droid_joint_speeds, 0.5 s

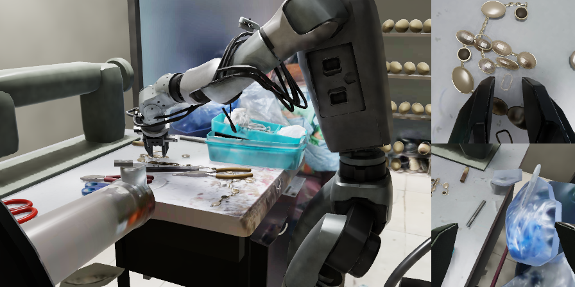R joints -31 -45 -30 -22 -11 76 80, 312 -262 219, 73 35 -59, 43 -90 -1, 82. L joints -67 18 -34 52 -3 33 -47, 380 42 19, 27 -49 -83, -86 -50 1, 22. Camera -154 808 311, 43 -86 -28, -90 -44 0

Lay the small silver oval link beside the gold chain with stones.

[0.00, 0.00, 0.00, 0.00, 0.00, 0.00, 0.00, 0.00, -0.01, -0.04, 0.00, 0.14, 0.01, -0.11, 0.02, 0.77]
